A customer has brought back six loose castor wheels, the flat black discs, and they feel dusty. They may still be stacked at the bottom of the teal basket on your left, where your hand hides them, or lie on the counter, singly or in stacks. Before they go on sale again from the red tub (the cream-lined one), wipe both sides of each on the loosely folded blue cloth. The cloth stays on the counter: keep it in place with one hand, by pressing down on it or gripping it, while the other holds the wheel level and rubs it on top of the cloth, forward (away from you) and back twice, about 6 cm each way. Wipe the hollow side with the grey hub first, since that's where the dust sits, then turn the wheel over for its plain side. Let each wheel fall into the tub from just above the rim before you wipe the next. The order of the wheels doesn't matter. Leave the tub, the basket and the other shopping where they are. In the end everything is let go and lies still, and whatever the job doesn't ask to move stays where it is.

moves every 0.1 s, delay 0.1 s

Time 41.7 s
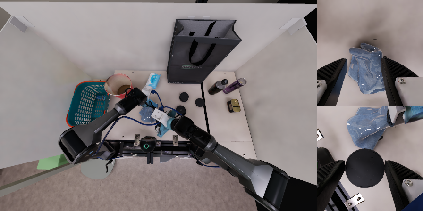C573 R501640267469593521554498584074 L477652296508599514594497465049

R480513498501493501490 L493495503505517485460
R478514498501492501490 L496498503507518484475
R476514498501492502490 L500500502508518484492
R476513498501492502490 L502501502510518484500
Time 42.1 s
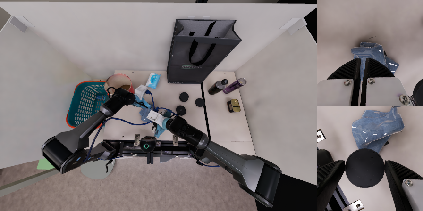C573 R495644267468593519547498588074 L474652295527595514584484448006

R477512498501492502490 L504501501511517485500
R478511499501492502490 L505501501511517486500
R484506500501495502490 L505499503509511491500
R486504500501496502490 L505498503509510491500
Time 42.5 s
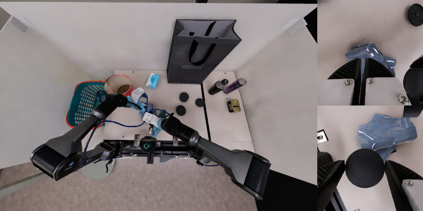C573 R489649266466593516540498592074 L475653294544589515569477432006

R487504500501496502490 L505498503510510490500
R489502500501497502490 L505498502511512488500
R493501500 L506497502512513488500
R495499501 L507497502513512488500
